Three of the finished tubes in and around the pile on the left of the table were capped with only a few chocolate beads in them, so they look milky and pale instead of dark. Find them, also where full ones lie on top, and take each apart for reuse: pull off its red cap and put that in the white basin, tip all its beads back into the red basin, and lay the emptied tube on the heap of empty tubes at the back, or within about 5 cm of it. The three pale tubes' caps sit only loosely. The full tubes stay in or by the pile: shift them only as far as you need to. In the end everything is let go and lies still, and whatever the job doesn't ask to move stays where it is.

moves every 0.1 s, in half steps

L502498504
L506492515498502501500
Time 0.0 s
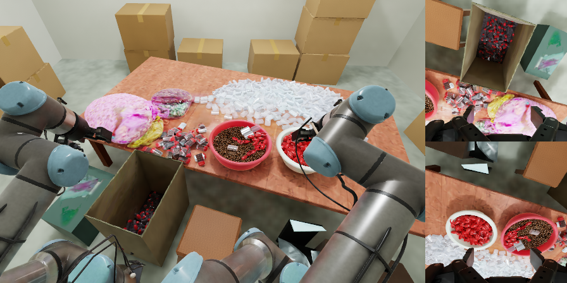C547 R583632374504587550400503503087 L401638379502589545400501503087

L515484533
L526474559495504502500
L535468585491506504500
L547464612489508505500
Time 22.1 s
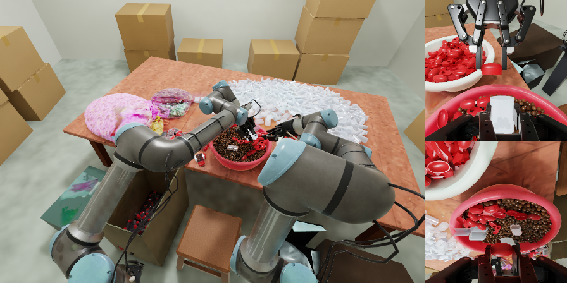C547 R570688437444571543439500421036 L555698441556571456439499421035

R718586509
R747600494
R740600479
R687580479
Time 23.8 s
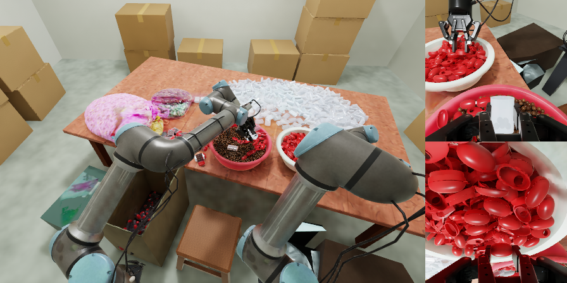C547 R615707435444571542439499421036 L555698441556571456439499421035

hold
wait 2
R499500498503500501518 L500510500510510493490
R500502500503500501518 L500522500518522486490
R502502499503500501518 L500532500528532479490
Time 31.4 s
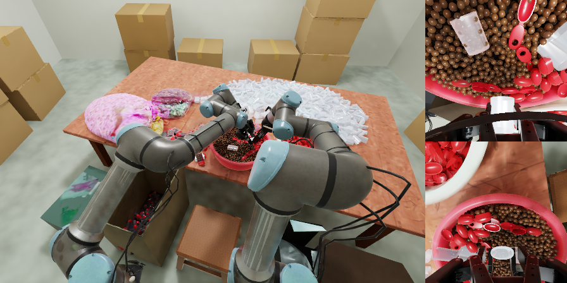C547 R557698439473594521439500421054 L555703440556571457561500579035

R490514507500500500461
R493510505500500500461
R495508504500500500461
R496506502
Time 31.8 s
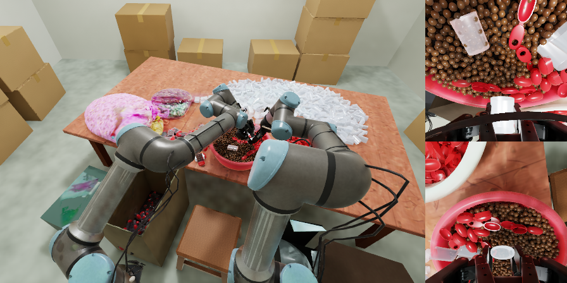C547 R556699440473594522439500421039 L555703441556571457561500579035

R498504501498500501473
R501504502500500500480
R501502502500500500480
R501502502500500500480
L502498499500500500520
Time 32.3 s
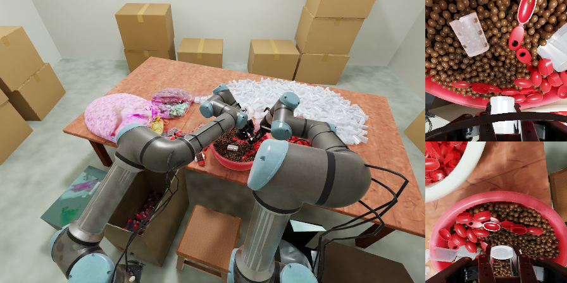C547 R556699440473594521439500421035 L555703441556571457561500579035

L500498500500500500520
L500498500500500500520
L500496500500500500520
L498494501500500500511
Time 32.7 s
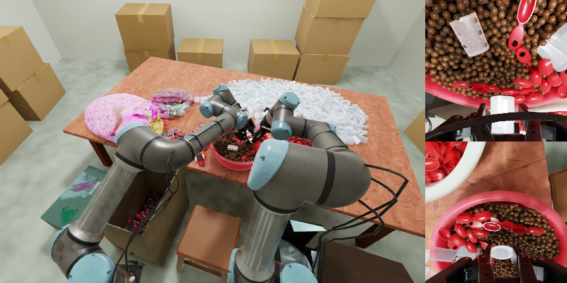C547 R556699440473594521439500421035 L555703441556571457561500579055

L495492504
R502498499 L490484507
L483478512
L479472516
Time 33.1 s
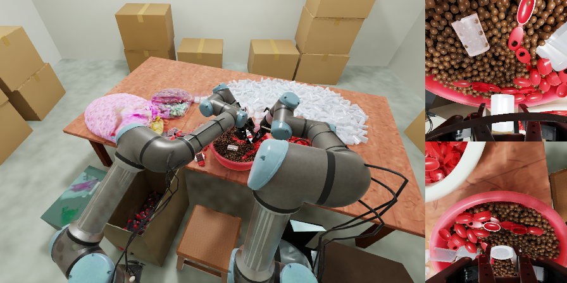C547 R556699440473594521439500421035 L554702441556571457561501579055

R502496499 L478468519
R502496499 L479462516507502501500
R501496497 L482460514512506503500
R501496497 L487468510512506503500
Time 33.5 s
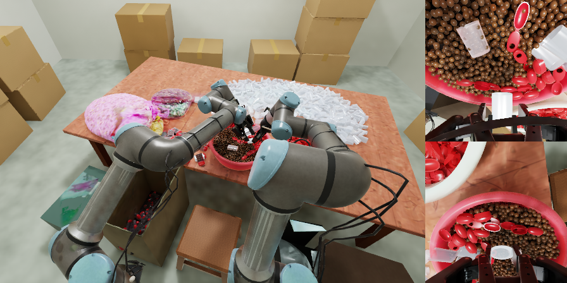C547 R556699440473594521439500421035 L551699443555572457562500579055

R501496497 L491466508518508505500
L493466505520510506500
R501500497 L496468502520510506500
R506492493 L498464501524512509500
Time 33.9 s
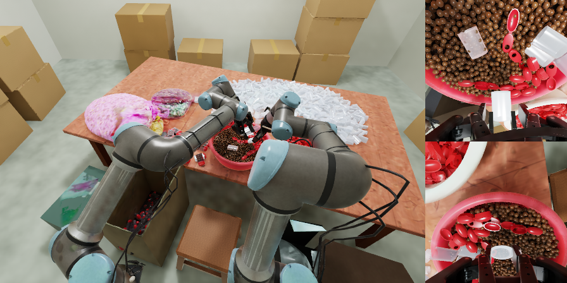C547 R557698439473594522439500421035 L550695444551576461564496576055

R513484490 L500460500528514509500
R515474489 L500458500531514510500
R515466489 L500454500533516511500
R512460493 L499452503533516511500
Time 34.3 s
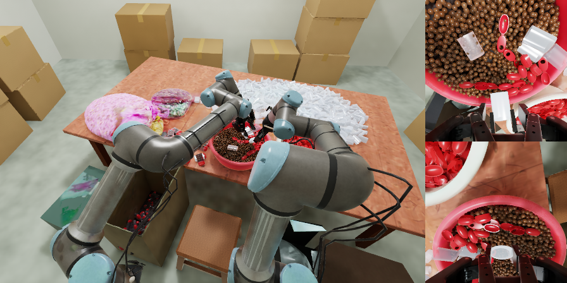C547 R558696438473594521439500421035 L550691444546583468569490572055

R507454497 L499452503533516511500
R504464498 L501462502526512508500
R503474501 L500470500518508505500
R501484502 L500480500510506502500
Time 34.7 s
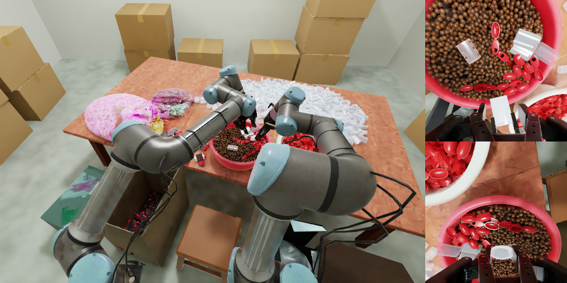C547 R559692437473594521439500421035 L550687444541588475573485566055

R501492502 L500488500507504501500
R501494502 L500492500
L502492499
L502494499
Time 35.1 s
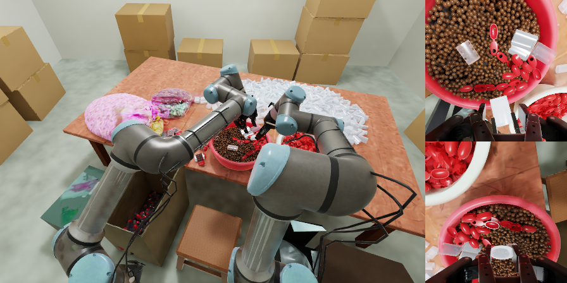C547 R559691437473594521439500421035 L550686444540589476574484565055

hold
hold
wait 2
L487512515503500501500
L455536557513506505500
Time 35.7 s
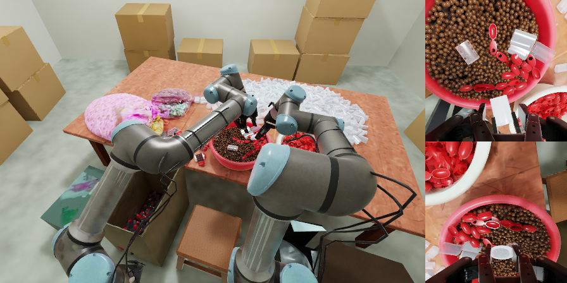C547 R559691438473594521439500421035 L550686445540589477575483565055

L407572615528514514500
L343610680544524525500
L362600657538522522500
L315618691544528531500
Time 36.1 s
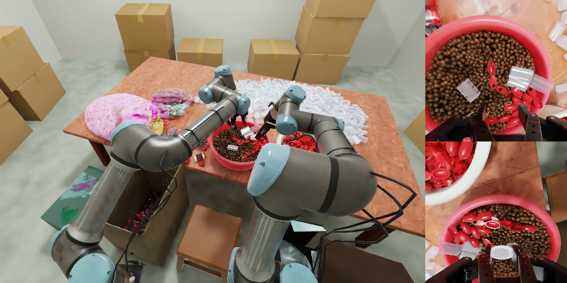C547 R559690438473594521439500421035 L536695461532594487580480556055

L355588643533522525500
L311604671537528534500
L351580629527522527500
L310594654531526536500
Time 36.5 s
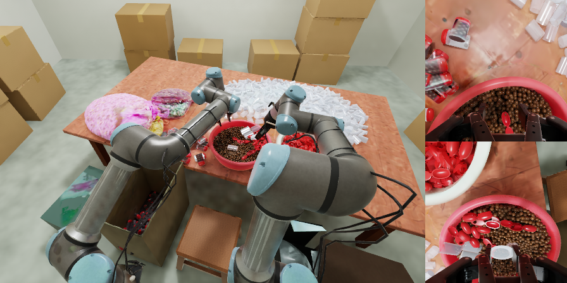C547 R559690438473594521439500421035 L517706480520598499588483544055

L284598659531530541500
L321580629523524533500
L321574618522524534500
L356558590515518528500
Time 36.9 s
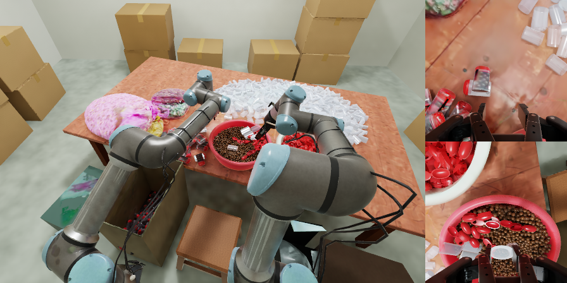C547 R559691438473594521439500421035 L495716496506599509594492533055

L397542563511512519500
L432528539506508513500
L461518521503504507500
L479512512
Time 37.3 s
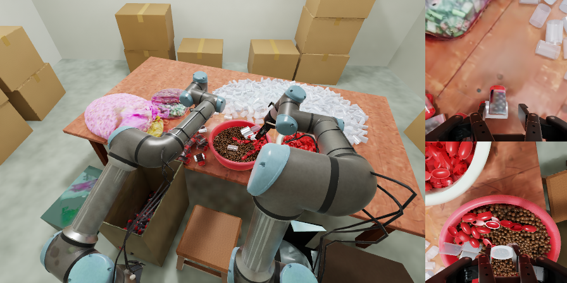C547 R559691438473594521439500421035 L485719502500599512596497528055

L488508507
L493508503
L495506502
L498506501
